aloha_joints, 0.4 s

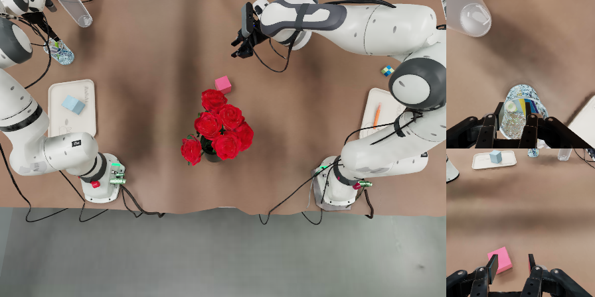R joints -1 15 41 -120 45 149 -89, 469 -55 232, -1 64 -77, 100 1 0, 49. L joints 14 30 9 -100 -6 128 72, 607 784 126, -2 0 -100, -72 -69 2, 36. Camera -158 -11 1122, 23 0 -97, 1 -100 0
[0.249, 0.517, 0.155, -1.746, -0.100, 2.235, 1.263, 0.41, -0.021, 0.259, 0.719, -2.099, 0.781, 2.602, -1.551, 0.56]

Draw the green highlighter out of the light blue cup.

[0.268, 0.550, 0.141, -1.716, -0.127, 2.246, 1.304, 0.40, -0.021, 0.259, 0.719, -2.099, 0.781, 2.602, -1.551, 0.56]
